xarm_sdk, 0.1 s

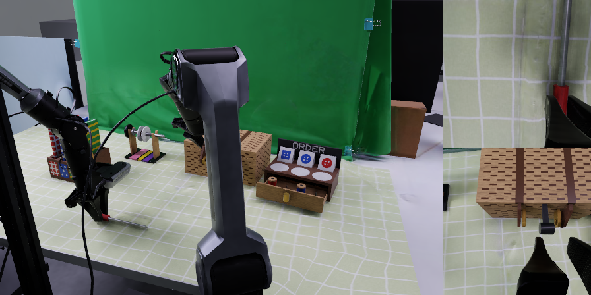R 412 -94 143, 55 -5 -83, -7 -100 1, 32. L 199 96 17, 1 -20 -98, -100 -3 0, 14. Camera -370 -413 490, 87 31 -39, 34 -94 0
right.set_servo_cartesian([411.5, -94.1, 143.0, 179.4, -33.7, -3.7])
right.set_gripper_position(271)
left.set_servo_cartesian([198.5, 96.3, 17.1, -180.0, -11.5, -88.2])
left.set_gripper_position(115)

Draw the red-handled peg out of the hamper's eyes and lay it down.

right.set_servo_cartesian([426.9, -96.3, 126.8, 180.3, -34.2, -4.2])
right.set_gripper_position(276)
left.set_gripper_position(0)
